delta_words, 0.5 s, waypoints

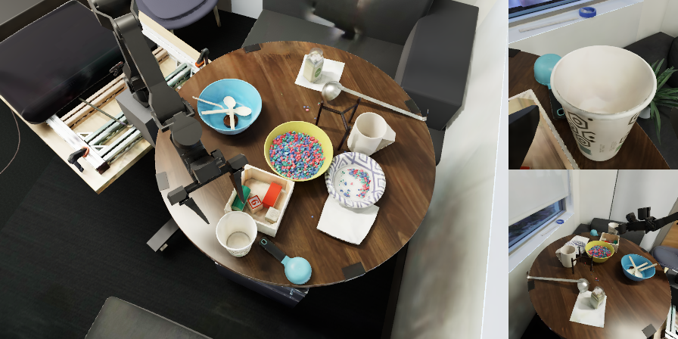R -68 749 282, 48 43 -76, -85 0 -53, 85. Camera 872, 0 89 45, 100 0 0

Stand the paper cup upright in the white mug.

R right 27 down 41 near 43 tipaway 0 open 1
